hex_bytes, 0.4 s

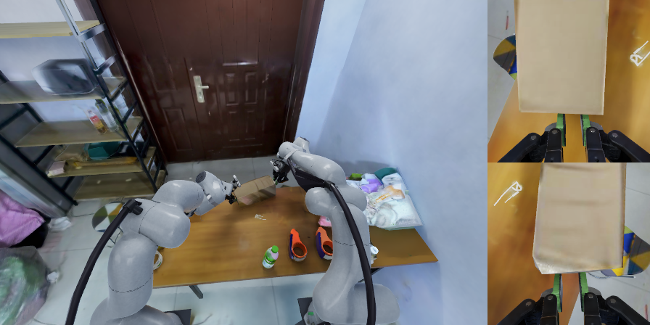R 192 1014 822, -45 87 -21, -45 -1 89, 23. L -75 1030 702, 43 87 22, 45 0 -89, 21. Camera 1118, -1 71 70, 100 1 0

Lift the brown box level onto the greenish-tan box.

A2787581D7C9803860BB86FF7346507C27F584CC29
